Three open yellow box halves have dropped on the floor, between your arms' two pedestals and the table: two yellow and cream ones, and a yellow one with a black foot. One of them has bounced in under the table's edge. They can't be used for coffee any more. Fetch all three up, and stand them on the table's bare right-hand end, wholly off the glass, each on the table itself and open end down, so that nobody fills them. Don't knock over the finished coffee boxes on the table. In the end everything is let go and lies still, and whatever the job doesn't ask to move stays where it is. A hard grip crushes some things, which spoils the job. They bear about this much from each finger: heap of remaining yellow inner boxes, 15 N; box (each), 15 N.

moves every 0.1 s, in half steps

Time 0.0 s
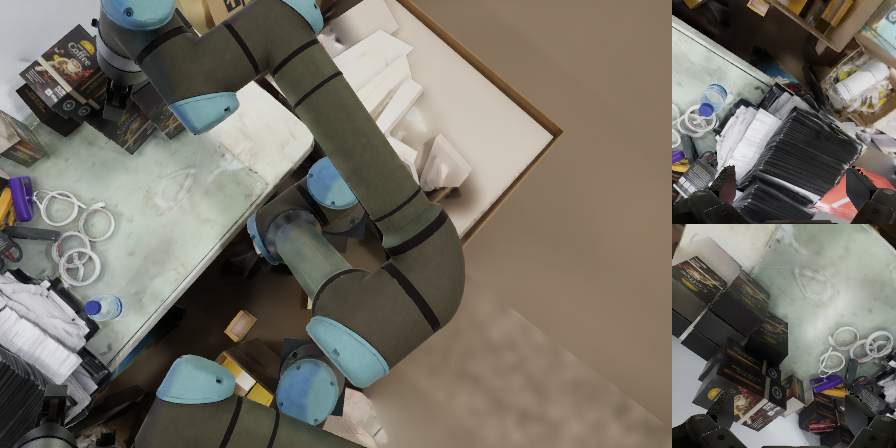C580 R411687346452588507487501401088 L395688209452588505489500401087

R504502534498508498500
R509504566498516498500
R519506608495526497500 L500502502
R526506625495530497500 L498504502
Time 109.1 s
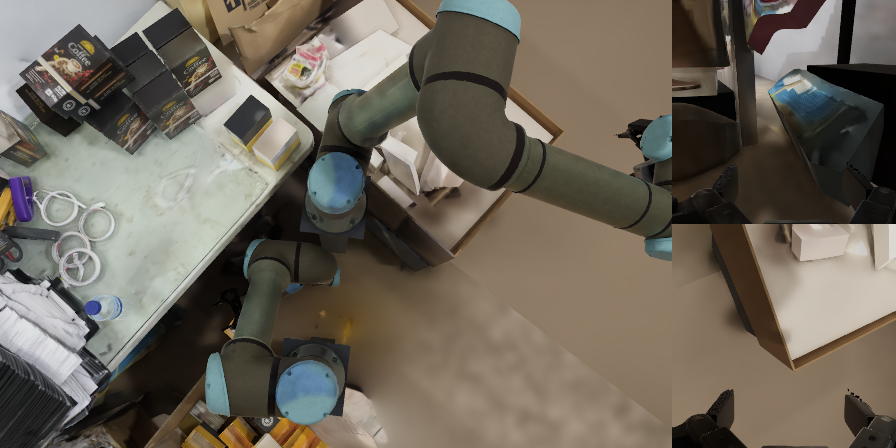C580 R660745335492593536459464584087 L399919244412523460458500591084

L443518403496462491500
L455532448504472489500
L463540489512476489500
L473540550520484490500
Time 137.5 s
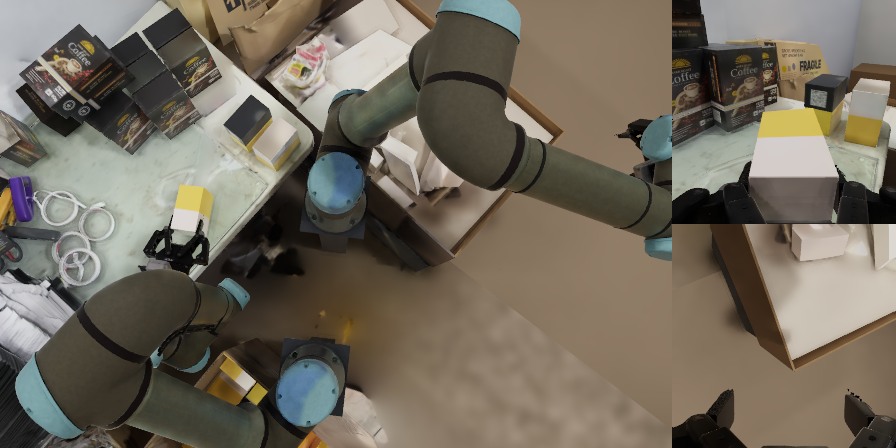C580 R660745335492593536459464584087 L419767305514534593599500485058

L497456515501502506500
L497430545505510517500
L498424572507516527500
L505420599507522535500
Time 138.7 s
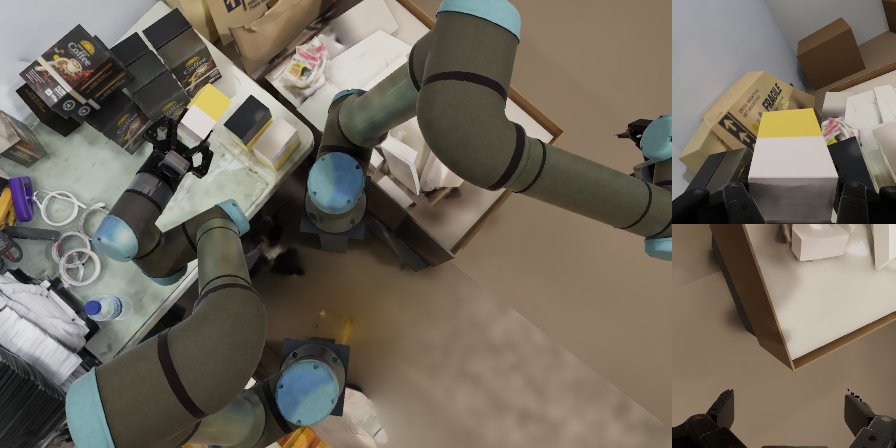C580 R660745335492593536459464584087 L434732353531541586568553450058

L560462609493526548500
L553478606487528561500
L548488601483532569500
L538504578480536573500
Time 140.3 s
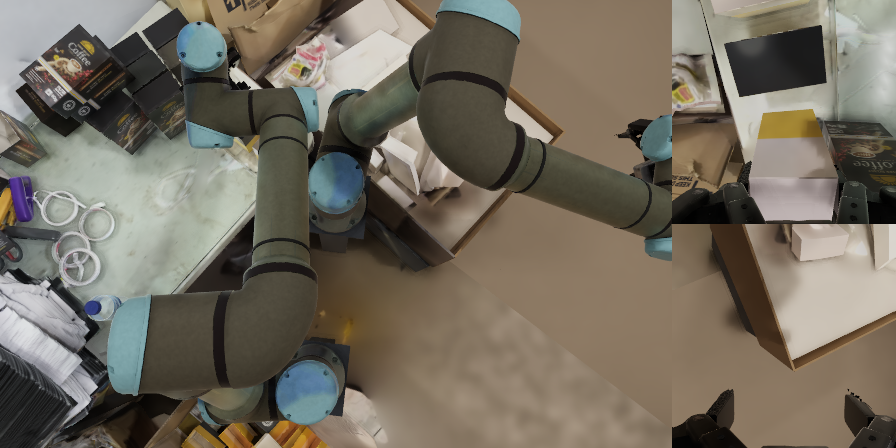C580 R660745335492593536459464584087 L437743377480594529423504436058

L485578497493504507500
L498576498
L498576500
L500574500
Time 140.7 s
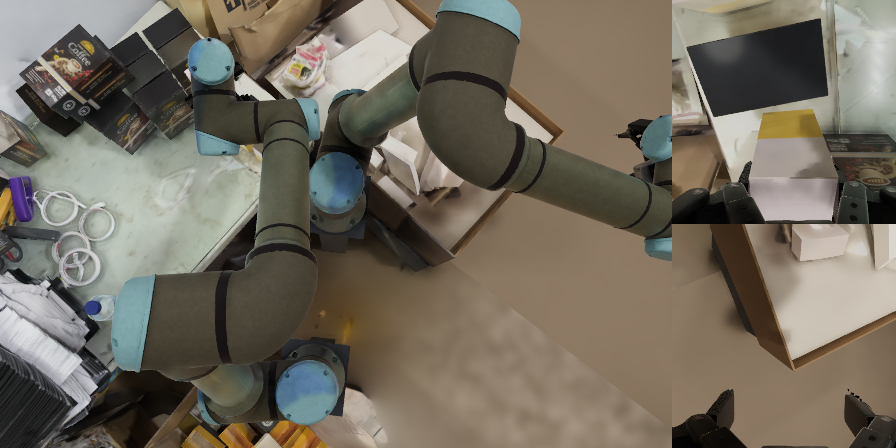C580 R660745335492593536459464584087 L435759377478594527422499437058

L500572500
L500554498
L500540498
L500530500
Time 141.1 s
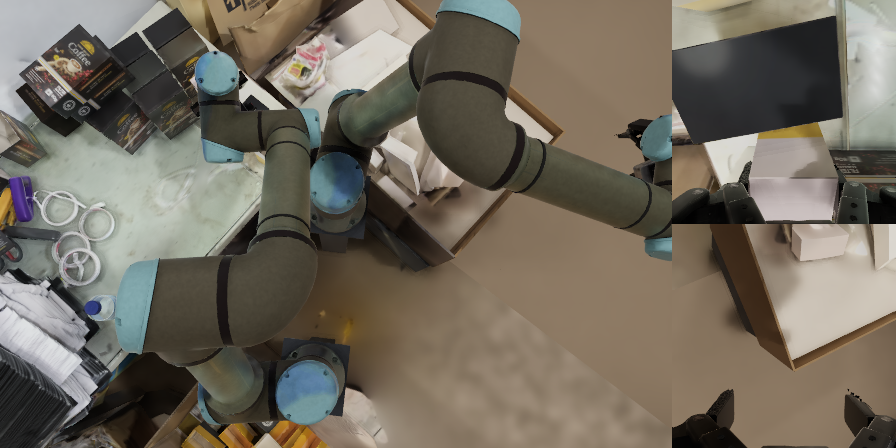C580 R660745335492593536459464584087 L435768377478594527422499437058

L500530500
L500520500
L500510500
hold
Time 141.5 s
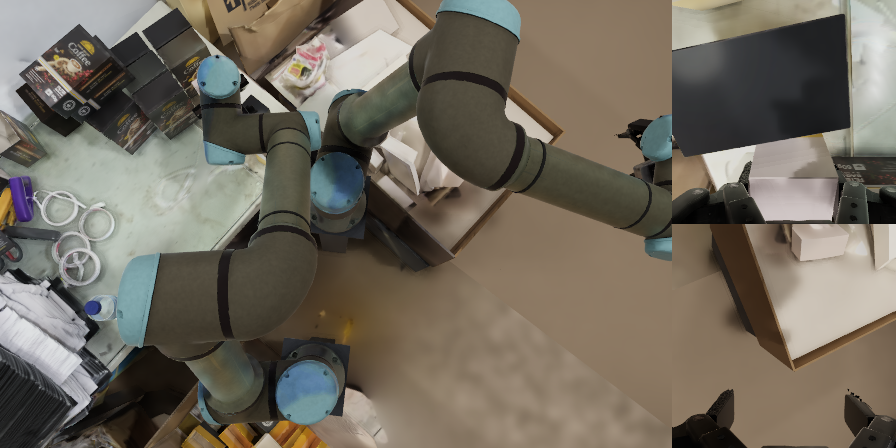C580 R660745335492593536459464584087 L435770377478594526422499437058

hold
L500506500
L500508500
L500506500500500500515
L500504500500500500515
L500502500500500500515
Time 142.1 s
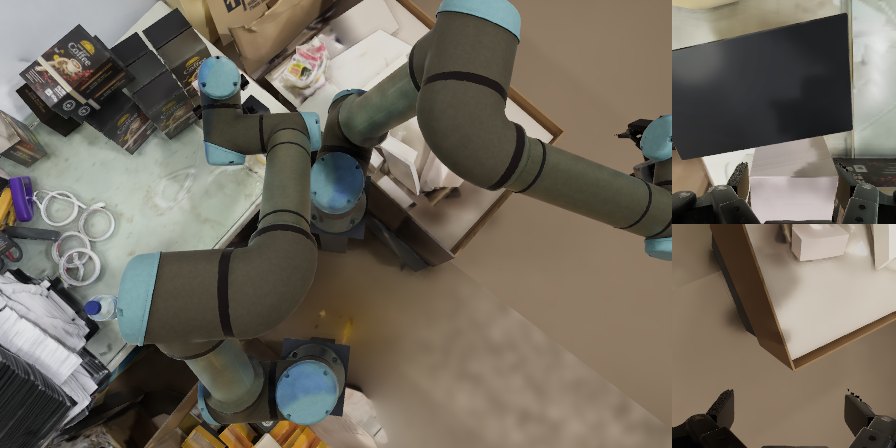C580 R660745335492593536459464584087 L435771377478594527422499437071

hold
hold
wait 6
L505478493
L510456488
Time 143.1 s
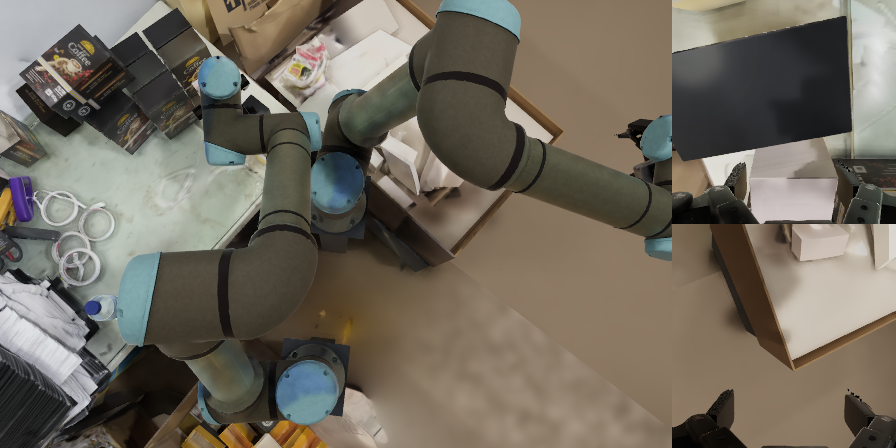C580 R660745335492593536459464584087 L435770376478594526422499437073

L513436483
L513434483
L505428473504500497500
L497422462507500495500
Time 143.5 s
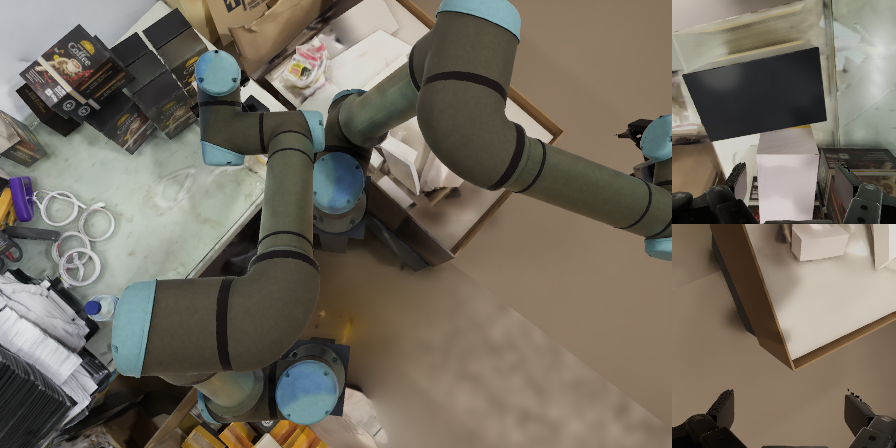C580 R660745335492593536459464584087 L437758372479594527422500437073

L485416442510500490500
L478414431512500489500
L473418424514500489500
L473424426514500489500
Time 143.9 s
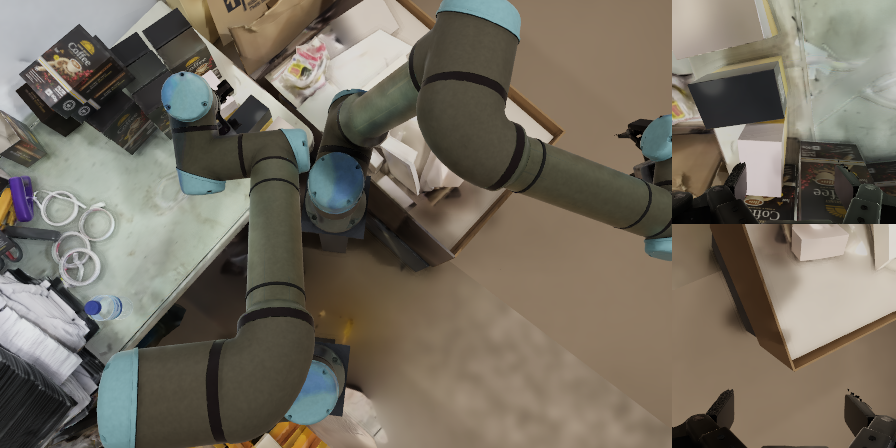C580 R660745335492593536459464584087 L434745361484593533422509438073

L480442439513500491500
L485456452511500494500
L493478477506500497500
L496488491
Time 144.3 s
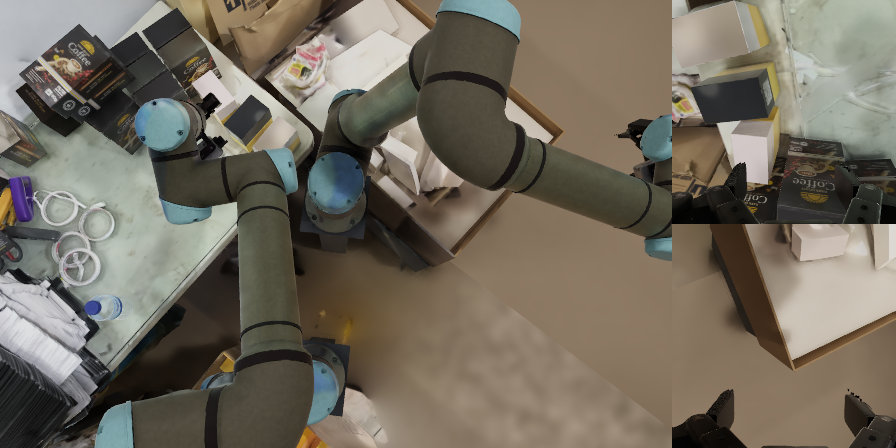C580 R660745335492593536459464584087 L431737352488591539423516438073

hold
hold
hold
hold
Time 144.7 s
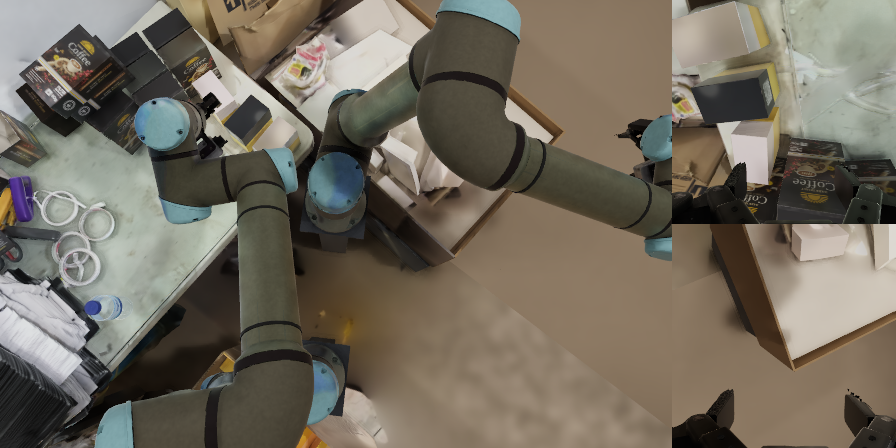C580 R660745335492593536459464584087 L431737352488591539423516438073

hold
hold
hold
hold
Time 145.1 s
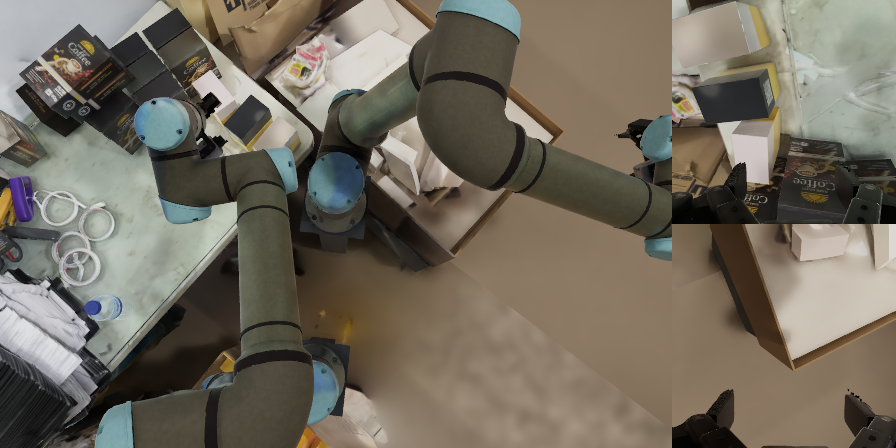C580 R660745335492593536459464584087 L431736352488591539423517438073

hold
hold
hold
hold
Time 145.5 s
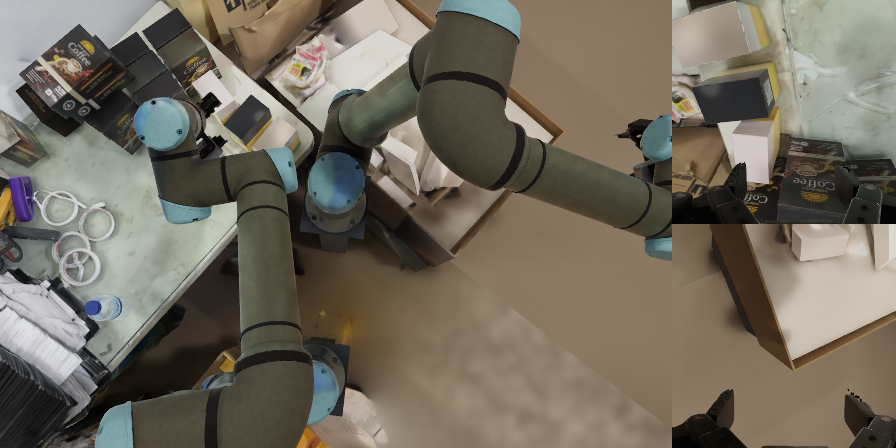C580 R660745335492593536459464584087 L431736352488591539423517438073

done
